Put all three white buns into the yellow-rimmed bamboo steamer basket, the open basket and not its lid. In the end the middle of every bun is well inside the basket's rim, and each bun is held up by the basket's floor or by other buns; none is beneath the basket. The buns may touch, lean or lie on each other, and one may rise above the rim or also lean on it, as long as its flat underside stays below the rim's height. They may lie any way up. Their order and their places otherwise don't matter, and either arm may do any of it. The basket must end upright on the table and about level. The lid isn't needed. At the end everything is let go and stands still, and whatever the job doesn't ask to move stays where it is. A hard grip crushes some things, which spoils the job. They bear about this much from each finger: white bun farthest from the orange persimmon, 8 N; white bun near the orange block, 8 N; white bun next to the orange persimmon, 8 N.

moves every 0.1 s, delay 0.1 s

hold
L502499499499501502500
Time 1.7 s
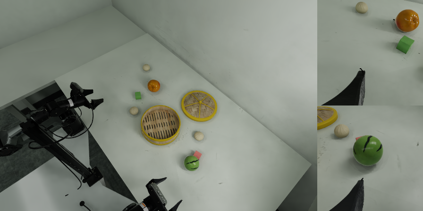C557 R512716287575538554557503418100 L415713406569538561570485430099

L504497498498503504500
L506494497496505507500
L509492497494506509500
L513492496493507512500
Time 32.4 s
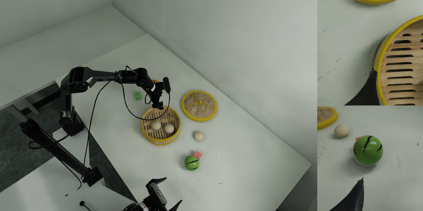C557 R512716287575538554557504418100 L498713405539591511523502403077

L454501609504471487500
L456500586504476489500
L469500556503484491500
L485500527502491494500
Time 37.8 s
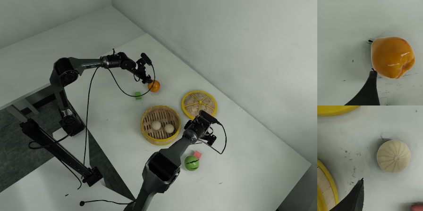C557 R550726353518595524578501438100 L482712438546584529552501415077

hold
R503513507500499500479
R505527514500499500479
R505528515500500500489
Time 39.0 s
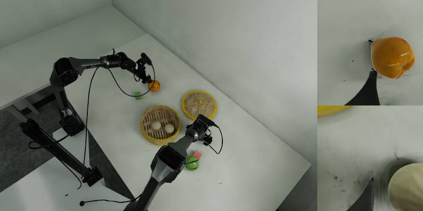C557 R553746360517596522579500439072 L482712438546584529552501415077

R503500503501501499479
R502500502
R502500502
hold
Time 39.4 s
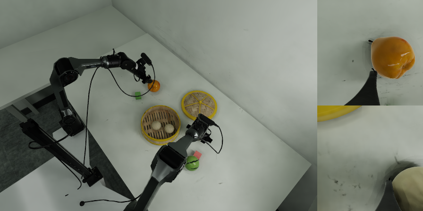C557 R553746361518596522579500439045 L482712438546584529552501415077

hold
R501486501
R501473501
R497455501
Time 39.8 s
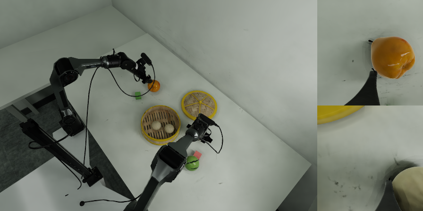C557 R553746361518596522579500439045 L482712438546584529552501415077

R492441502
R482436505
R473439508
R478459505
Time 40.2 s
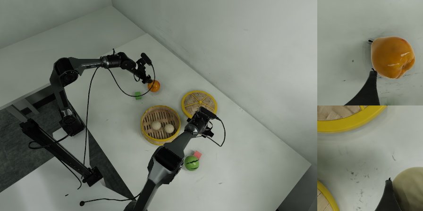C557 R550728363518596523579500439045 L482712438546584529552501415077

R487477501
R495489498
R499493497
R500493497
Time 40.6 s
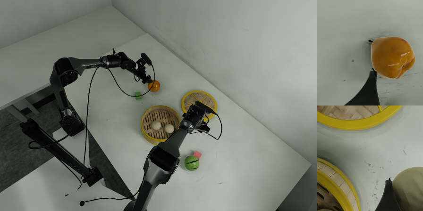C557 R546724365518596523579500439045 L482712438546584529552501415077

R500493497
R500493498
R500495498
R500497499
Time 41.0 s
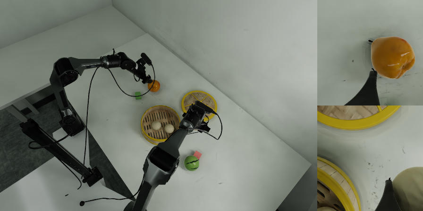C557 R546723364518596523579500439045 L482712438546584529552501415077

hold
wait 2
R490500507500496500500
R462500523500487500500
R426500539501477500500
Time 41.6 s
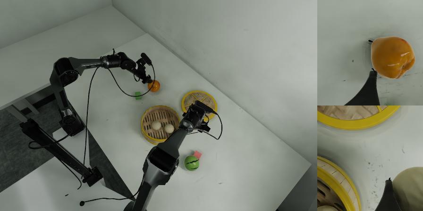C557 R544722366517596523580500441045 L482712438546584529552501415077

R395500549501468500500
R388501545501467501500
R413501531501475501500
R452501516501487501500
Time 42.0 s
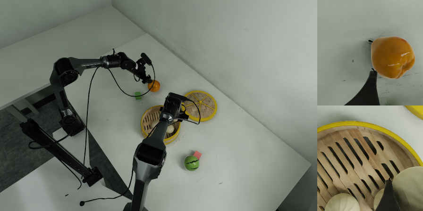C557 R515722378510596527595499468045 L482712438546584529552501415077

R483501506501495501500
R497501502
R499501502
R499501502
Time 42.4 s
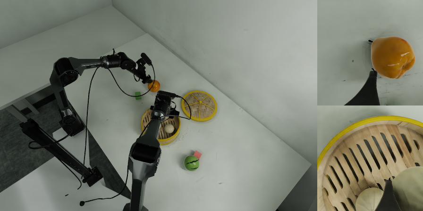C557 R506722381507596528597499476045 L482712438546584529552501415077

R499501502
hold
hold
hold
hold
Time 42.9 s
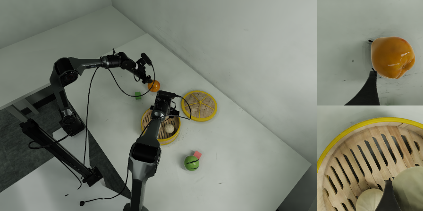C557 R506722381507596528597500476045 L482712438546584529552501415077

hold
hold
R500516503
R499530507
R499529506
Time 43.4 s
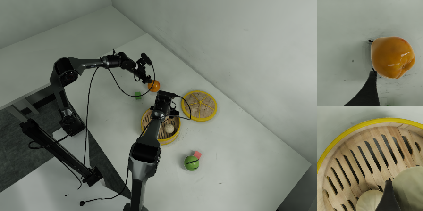C557 R506724382507595530597500476045 L482712438546584529552501415077

R499533506
R499535507
R499534507
R498532506
